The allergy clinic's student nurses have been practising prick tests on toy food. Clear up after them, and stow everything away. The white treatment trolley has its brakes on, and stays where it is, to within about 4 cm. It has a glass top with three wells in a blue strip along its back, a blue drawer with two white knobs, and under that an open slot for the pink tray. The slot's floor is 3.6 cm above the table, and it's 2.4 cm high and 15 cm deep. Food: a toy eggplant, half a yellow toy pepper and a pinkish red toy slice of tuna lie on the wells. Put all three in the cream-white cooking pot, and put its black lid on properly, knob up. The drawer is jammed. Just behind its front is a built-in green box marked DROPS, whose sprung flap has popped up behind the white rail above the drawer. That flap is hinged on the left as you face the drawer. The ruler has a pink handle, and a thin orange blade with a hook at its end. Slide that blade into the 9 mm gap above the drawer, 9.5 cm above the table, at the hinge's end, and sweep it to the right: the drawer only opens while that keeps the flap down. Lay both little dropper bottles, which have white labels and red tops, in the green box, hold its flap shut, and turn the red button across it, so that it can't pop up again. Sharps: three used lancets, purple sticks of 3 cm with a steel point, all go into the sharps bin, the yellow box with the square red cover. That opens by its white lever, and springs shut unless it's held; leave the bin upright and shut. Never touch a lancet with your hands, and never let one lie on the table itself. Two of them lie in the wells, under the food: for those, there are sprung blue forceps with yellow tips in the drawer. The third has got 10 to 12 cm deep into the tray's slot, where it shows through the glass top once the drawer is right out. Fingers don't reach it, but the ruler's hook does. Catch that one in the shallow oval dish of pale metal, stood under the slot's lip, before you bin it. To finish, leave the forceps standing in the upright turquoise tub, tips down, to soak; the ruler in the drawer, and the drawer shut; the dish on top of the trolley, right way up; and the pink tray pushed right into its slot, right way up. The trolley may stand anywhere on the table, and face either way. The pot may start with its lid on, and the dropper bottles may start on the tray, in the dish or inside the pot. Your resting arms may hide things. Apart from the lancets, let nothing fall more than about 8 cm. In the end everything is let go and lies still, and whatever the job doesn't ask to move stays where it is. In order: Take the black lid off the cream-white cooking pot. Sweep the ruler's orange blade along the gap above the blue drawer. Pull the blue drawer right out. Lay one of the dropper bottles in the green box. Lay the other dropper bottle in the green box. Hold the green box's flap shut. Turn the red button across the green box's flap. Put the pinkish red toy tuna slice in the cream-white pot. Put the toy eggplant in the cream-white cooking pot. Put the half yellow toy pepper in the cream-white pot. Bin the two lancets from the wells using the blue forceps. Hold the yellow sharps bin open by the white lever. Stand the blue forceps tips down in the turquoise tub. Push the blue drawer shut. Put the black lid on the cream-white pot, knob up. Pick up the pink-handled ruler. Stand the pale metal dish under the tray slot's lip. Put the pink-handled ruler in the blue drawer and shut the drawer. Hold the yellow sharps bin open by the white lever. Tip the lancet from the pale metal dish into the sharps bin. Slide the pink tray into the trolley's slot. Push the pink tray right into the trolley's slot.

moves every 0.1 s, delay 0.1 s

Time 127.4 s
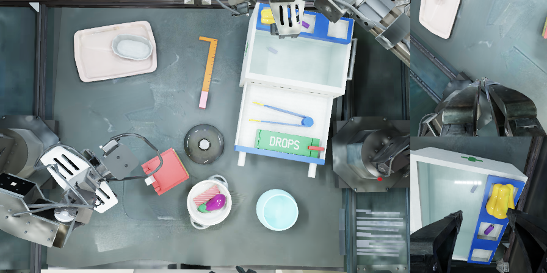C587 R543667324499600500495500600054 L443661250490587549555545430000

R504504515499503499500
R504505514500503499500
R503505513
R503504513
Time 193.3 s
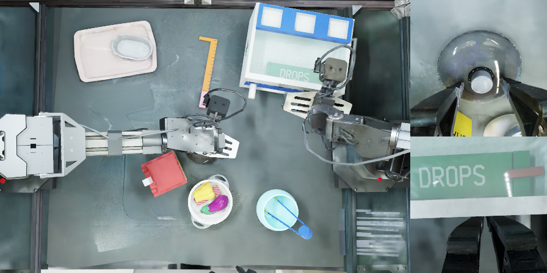C587 R569696287507589546598502482000 L504710254498600501596502473046

R502500504 L501499502
R502500504 L500500502
R502500504 L500500502
R502500504 L500500502
R502500504
R502500504
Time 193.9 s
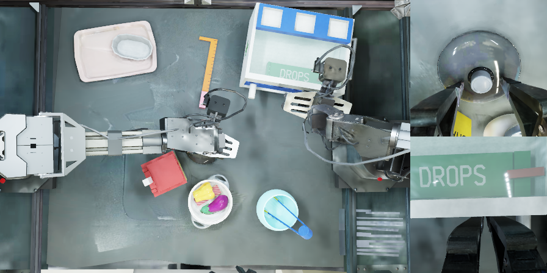C587 R569696287507589546599501483000 L504710254498600501596502473046

R502500504
R502500504
R501500504
R502500504
R502500504
R502500504
R502500504 L500500500500500500464
R502500504 L500500500500501500464
R502500504 L500500500500500500477
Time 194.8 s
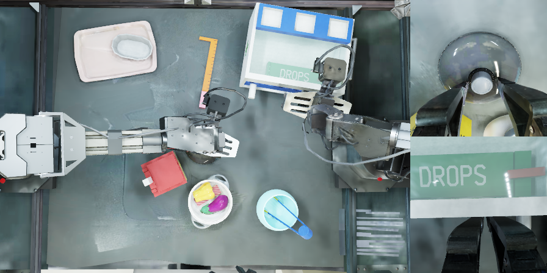C587 R569696287507589546599501483000 L504710254498600500596502473024

R502500504 L500500500500500500486
R502500504 L500500500500500500487
R502499504 L501499500500500500487
R502500504
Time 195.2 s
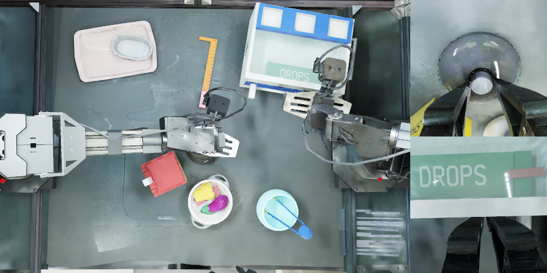C587 R569697287507589546599501483000 L504710254498600500596502473024

R502500504
R502500504
R502500504
R502499504
R502499504
R502500504 L502489500
R502500504 L505476500500500499490
R502499504 L508467498
R502499504 L510461496
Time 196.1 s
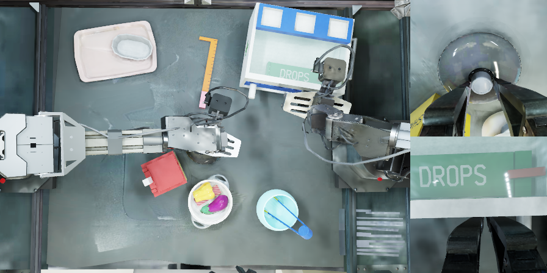C587 R569697287507589546599501483000 L505706254497600500596503473024

R502500504 L512459494
R502500504 L513459491500500499490
R502499504 L512462483
R503499504 L511467475
